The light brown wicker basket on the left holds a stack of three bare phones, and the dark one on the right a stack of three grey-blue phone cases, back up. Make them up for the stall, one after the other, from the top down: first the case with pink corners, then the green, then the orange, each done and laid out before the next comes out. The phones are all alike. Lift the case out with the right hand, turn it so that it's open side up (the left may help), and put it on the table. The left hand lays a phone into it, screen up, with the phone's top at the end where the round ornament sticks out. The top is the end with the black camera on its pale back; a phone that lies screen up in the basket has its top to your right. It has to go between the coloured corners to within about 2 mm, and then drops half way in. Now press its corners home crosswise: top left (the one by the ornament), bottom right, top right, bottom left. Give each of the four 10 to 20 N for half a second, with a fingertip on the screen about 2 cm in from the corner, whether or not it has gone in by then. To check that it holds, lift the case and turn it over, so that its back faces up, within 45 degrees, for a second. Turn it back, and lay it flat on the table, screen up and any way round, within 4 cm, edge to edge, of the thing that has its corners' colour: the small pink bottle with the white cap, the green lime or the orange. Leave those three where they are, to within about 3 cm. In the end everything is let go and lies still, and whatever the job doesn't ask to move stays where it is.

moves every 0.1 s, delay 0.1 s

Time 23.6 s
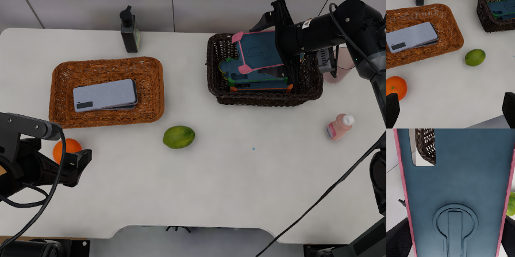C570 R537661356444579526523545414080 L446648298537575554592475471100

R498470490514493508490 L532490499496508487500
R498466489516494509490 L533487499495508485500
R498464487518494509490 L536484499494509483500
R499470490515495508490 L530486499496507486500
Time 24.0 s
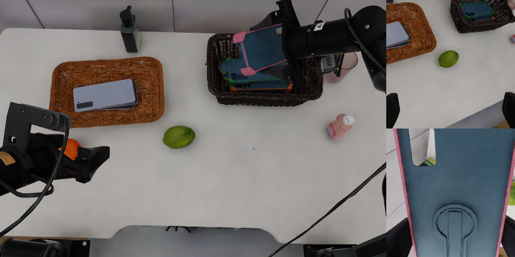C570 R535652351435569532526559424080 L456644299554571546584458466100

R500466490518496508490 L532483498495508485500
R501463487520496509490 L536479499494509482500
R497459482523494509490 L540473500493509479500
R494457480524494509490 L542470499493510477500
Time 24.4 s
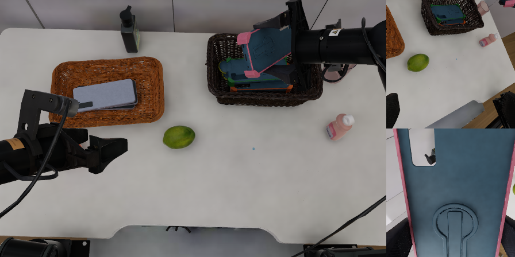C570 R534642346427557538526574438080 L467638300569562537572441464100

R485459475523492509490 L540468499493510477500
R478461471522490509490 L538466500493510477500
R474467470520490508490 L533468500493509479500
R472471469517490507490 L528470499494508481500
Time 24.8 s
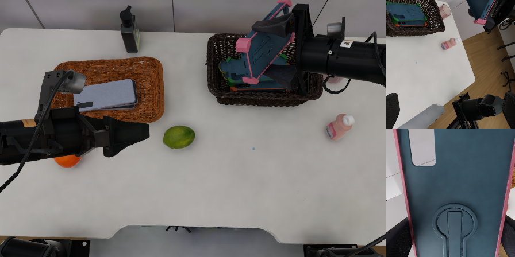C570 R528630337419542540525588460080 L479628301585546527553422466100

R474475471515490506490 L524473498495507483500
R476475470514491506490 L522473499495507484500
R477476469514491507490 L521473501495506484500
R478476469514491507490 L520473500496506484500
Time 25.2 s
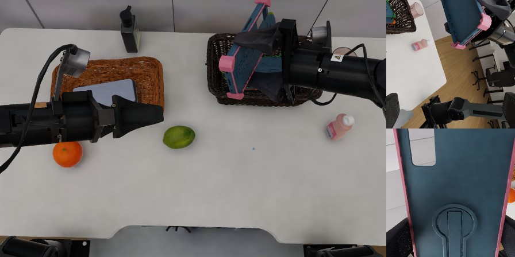C570 R519624327412532535524594476080 L486621304593532519537412471100

R480476467514491508490 L518472502495506484500
R482476466514492508490 L517471503495505483500
R483477466514492508490 L515472504495505484500
R485477465514493509490 L513474504496504485500
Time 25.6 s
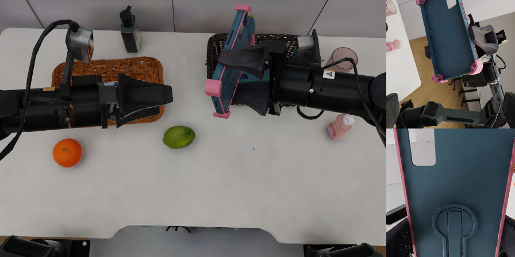C570 R511618316406522527520598491080 L491613306597517515520405477100

R487477465513493509490 L511476503497504486500
R489479467512494509490 L510479502498503488500
R493483477509496507490 L507484500499503491500
R496486481508497506490 L505488499500502494500
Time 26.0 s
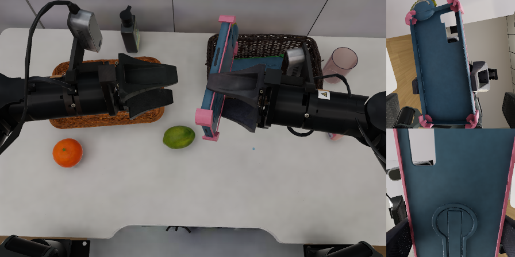C570 R507612305403511520513599505080 L494608308599505512508402482100

R497487483507498505490 L504490499500502495500
R497488483507498505490 L503491498501502496500
R498489485506498505490 L503492498501502496500
R499490488506499505490 L502493498501501497500
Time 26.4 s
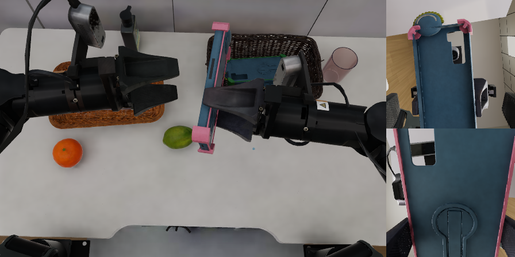C570 R505609300402507517509599511080 L495606309599502512504402483100

R500491490505499504490 L502494497501502497500
R500492491504500504490 L502494497
R500492491504500504490 L502495496
R500492491504500504490 L502495496
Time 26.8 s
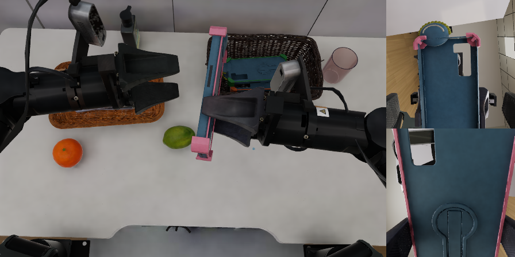C570 R504608297401504515506599515080 L495606310599501512503401484100

R500493493503500504490 L501496495
R501494495503501503490 L501496495
R502495498502501502490 L501497496
R502495499 L501498496
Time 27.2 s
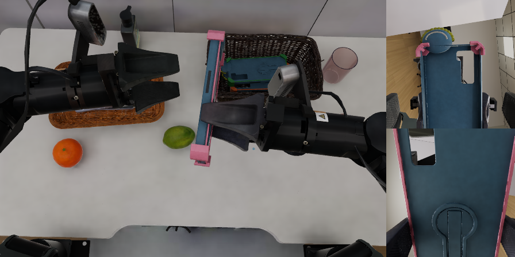C570 R504607295401503514505598517080 L495605310599500511502402483100

R502496499 L501499496
R502496500501502502490 L500499497
R502496500
R501498500
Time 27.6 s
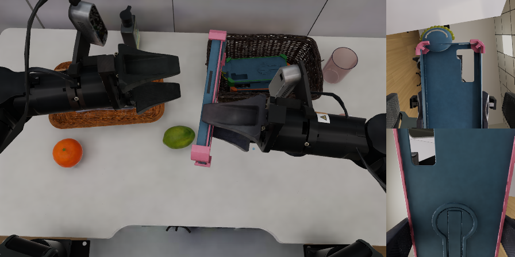C570 R504606295401501515504598518080 L495605309599500510501402482100

hold
hold
hold
hold
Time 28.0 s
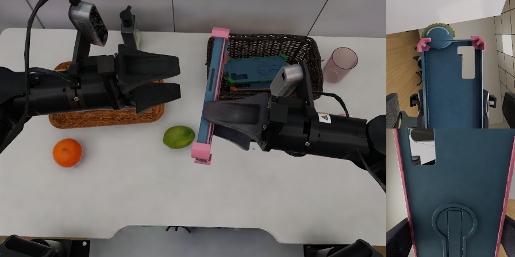C570 R504606295401501516504598518080 L496605309600500510501402482100

hold
L509499501
L517499501
L523499503
L522501508500497501500
L519502509500496501500
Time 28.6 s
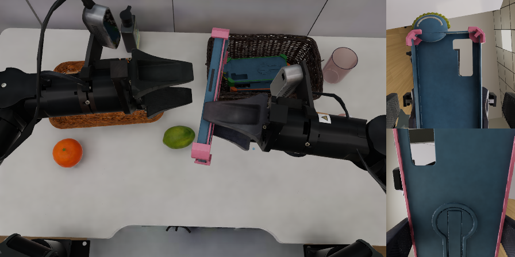C570 R504606295401501516504598518080 L502604306600499507501402482100

L516502509500496501500
L513502508
L511502507
L509502507
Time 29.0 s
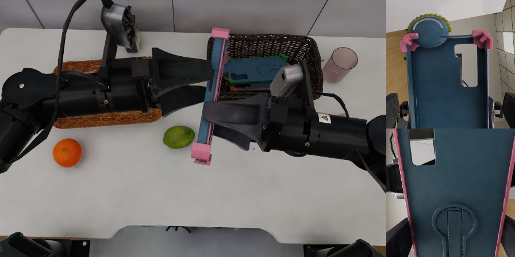C570 R504606295401501516504598518080 L506604307600500509502402481100

L509502507
L509501507
L509502507
L506502507
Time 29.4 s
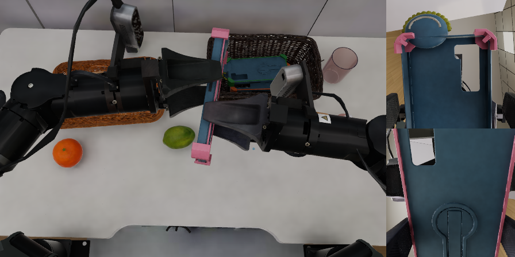C570 R504606295401501516504598518080 L509604307600500509502402481100

L503502507
L502502507
L502502506
L501502506500498500460
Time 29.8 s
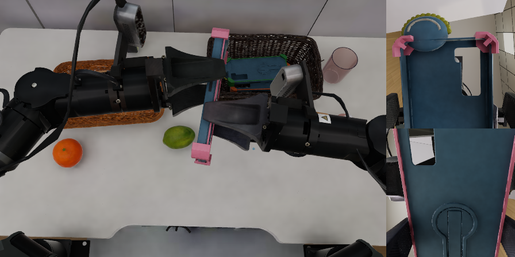C570 R504606295401501516504598518080 L509604307600500509502402481100

L501502506500498500460
L501502505500499500460
L501501504500499500460
L501500503500499500460
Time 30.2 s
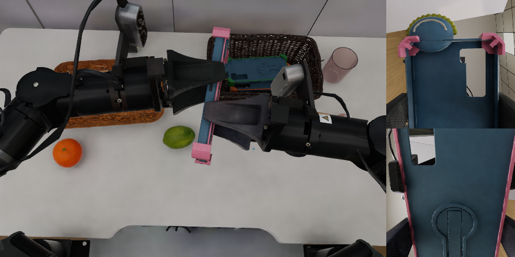C570 R504606295401500516503598519080 L509604308600500509502402481080

L500500503500499500460
L500500503
L500500502
L500500502
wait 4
R499500499500499500521
R499500499500499500521
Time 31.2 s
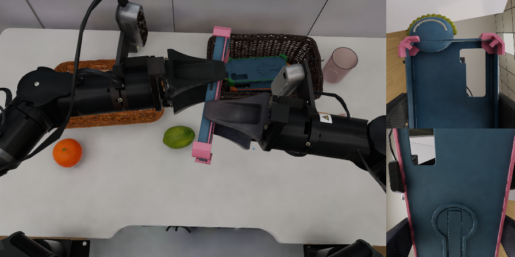C570 R505606296401500516503598518082 L510604308600500510502402482080

R500500499500499500516
R501500502 L500500495
R501501504 L500499492500503500490
R501501504 L500499492500503500490
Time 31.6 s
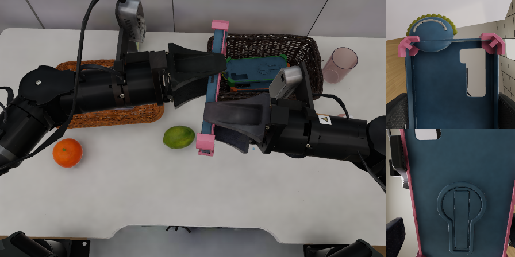C570 R504606294401500514503599517098 L510605311599501514503402482080

R500500503 L500499492500503500490
R504500502 L500499494
R508500501 L500499496
R513500500 L495501497
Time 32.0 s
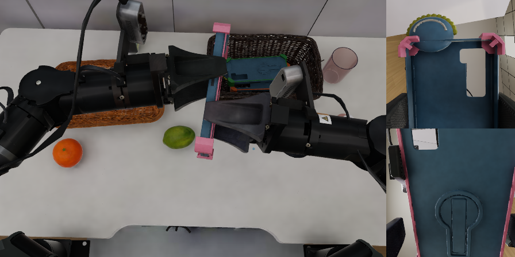C570 R505606295401500515503598517098 L510605309599500511502402482080

R516500497 L491502498
R517500495 L489513500503500504490
R515499494 L488523503505499508490
R510499494 L492536506508499512490
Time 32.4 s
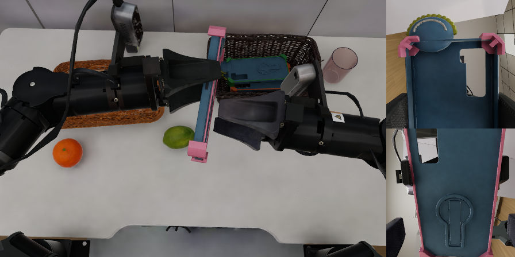C570 R510606295401500515503598518098 L507607309599503510505402480080

R505499495 L496544507510500514490
R503499495 L498537506509500512490
R502499496 L500540507510501513490
R502499496 L501545509510501515490
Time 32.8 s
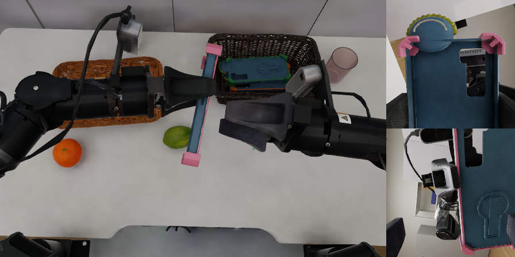C570 R511606295401500515503598518098 L506617309599514510516406469080

R502499497 L502543509509501514490
R501499497 L501545509509501515490
R501500499 L501548508511502515490
L500542507510501513490
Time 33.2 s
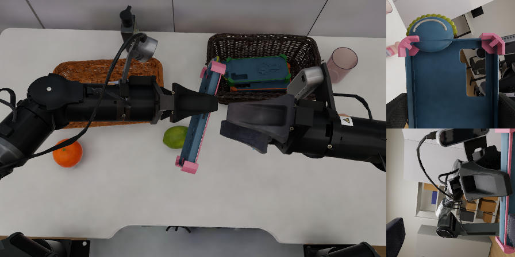C570 R511606294401500515503598518098 L507630310596527508528414457080

L499544507510502514490
L498546506511503515490
L498540505509503513490
L496542504510504514490
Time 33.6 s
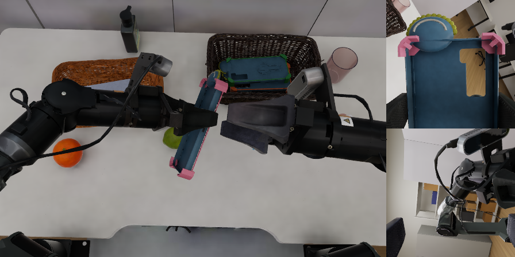C570 R511606294401500515503598517098 L506642310592539507537424446080

L495545503511506515490
L496538503509505513490
L495540501510506513490
L493544500511507514490
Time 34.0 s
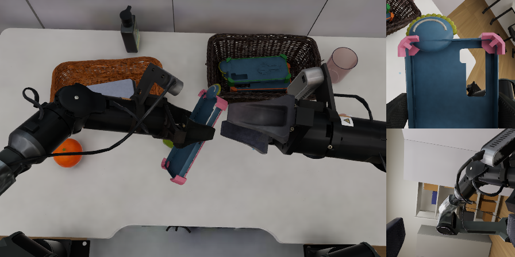C570 R511606294401500515503598517098 L505653309587550505541435436080

L494536501509506512490
L492538500510507513490
L491542499511509514490
L489547496512512516490
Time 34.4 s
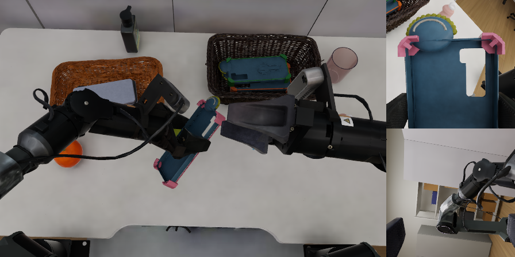C570 R511606294401500515503598517098 L503664308580560503541449425080

L487550495513513517490
L485548495513515516490
L484546494513515516490
L484544494512516515490
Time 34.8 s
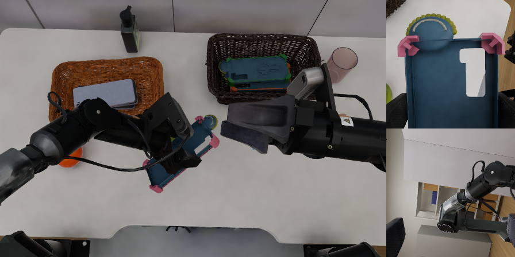C570 R511606294401500515503598517098 L499678305570572499534466412080

L483543493512517515490
L482541493512518514490
L482540492511518514490
L481539491511519514490
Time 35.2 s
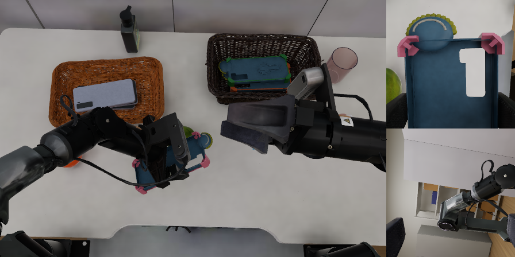C570 R511606294401500515503598517098 L494689302559581495518481404080

L481538491510519513490
L480536490510520512490
L479535490509521512490
L479533490509521512490
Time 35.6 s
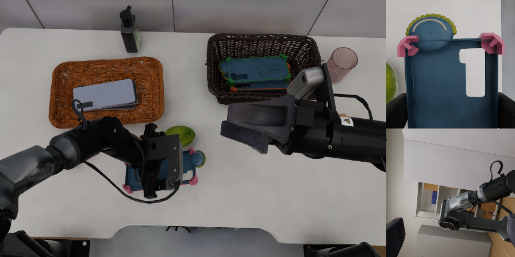C570 R511606294401500515503598517098 L488699298547588492498492400080

L479532490509522511490
L479531490508522511490
L479530490507522510490
L482532492506519509490
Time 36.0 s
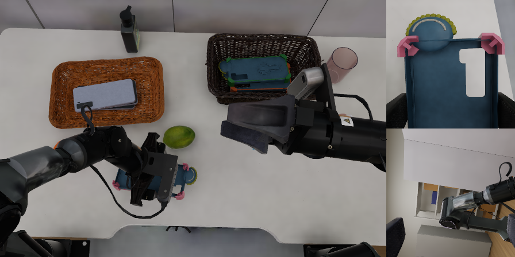C570 R511606294401500515503598518098 L482708295536593490474500403080

L485533494505516507490
L490528496504511505490
L493524498503507503490
L495521499502503502490
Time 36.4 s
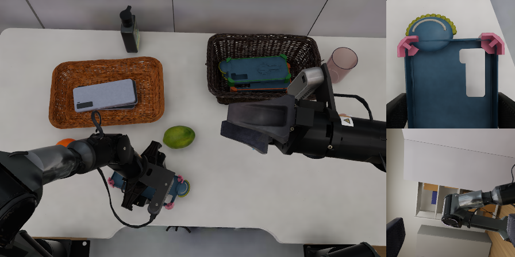C570 R511606294401500515503598518098 L479716294529595490460502409080

L496520499
L496518499501501502490
L496516499
L496513498
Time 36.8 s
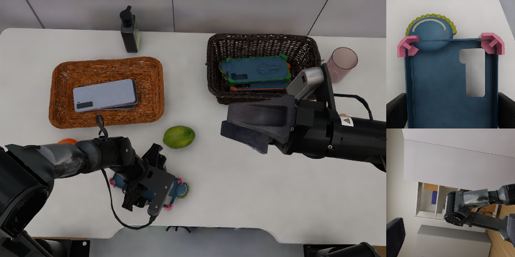C570 R511606294401500515503598518098 L479720294529595490458503409080

L496512498
L496513498
L496514499
L496512499
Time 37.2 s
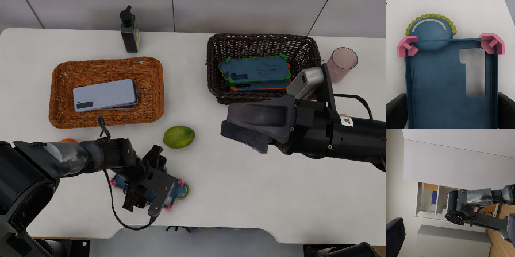C570 R511606294401500515503598518098 L479723294529595490458503409080

L495509498
L495507498
L495507497
L495507497
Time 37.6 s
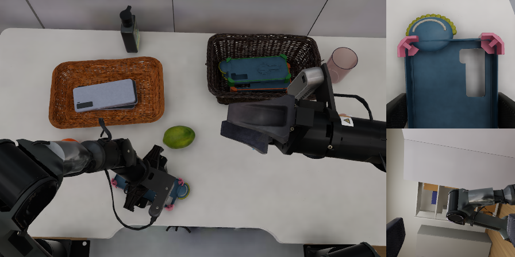C570 R511606294401500515503598518098 L479723294529595490458504409080

L494507497
L495506498
L496505498
L497504498
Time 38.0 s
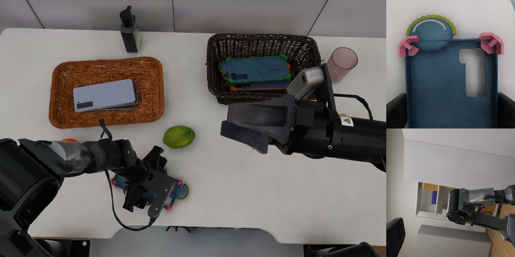C570 R511606294401500515503598518098 L479724294529595491457504410080

L497503498
L497503498
L498503498
L498503498
L498503498
L498503498
L498503498
L498503498
L498503498
L498503498
L498503498
L498503498499500501514
L498503498499500501513
L498503498499499501511
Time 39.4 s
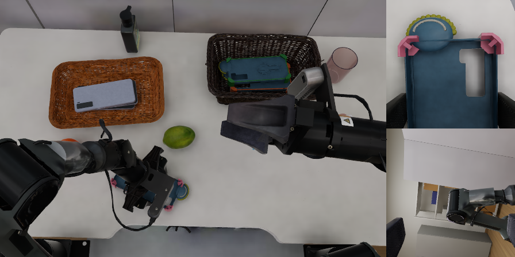C570 R511606294401500515503598518098 L478725294528596491458504409090

L499500498
L499500498
hold
hold
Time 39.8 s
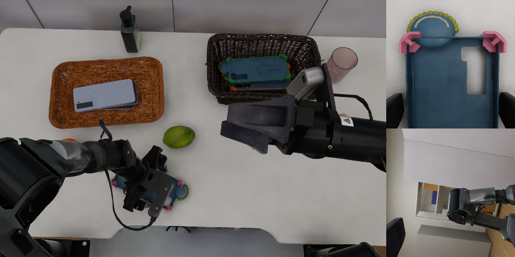C570 R511606294401500515503598518098 L478725294528596491459504409091

L501494499
L501488498
L501474502
L502461506500501499500
L501453522501497498500
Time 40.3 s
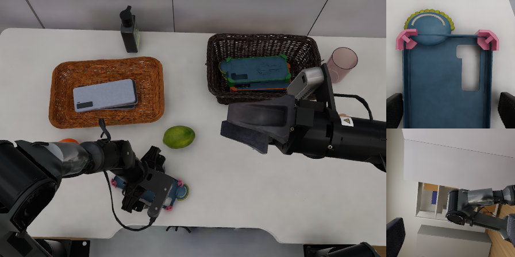C570 R511606294401500515503598518098 L477720294526596490459501409092

L499451535502494498500
L495458543502492499500
L492466544502492499500
L490472543502491499500
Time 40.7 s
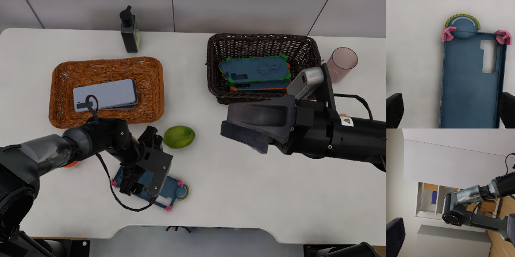C570 R511606294401500515503598518098 L477709305528596493468502405092

L493479531502494499500
L490481530502494500500
L487480532502494501500
L484477538502492501500
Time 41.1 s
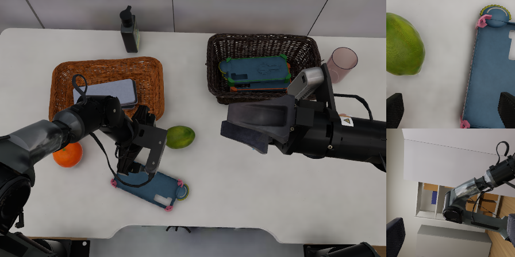C570 R511606294401500515503598518098 L474705316529596496476503403092

L487481529502494500500
L484481528502494501500
L480480530502493501500
L477477535503491502500
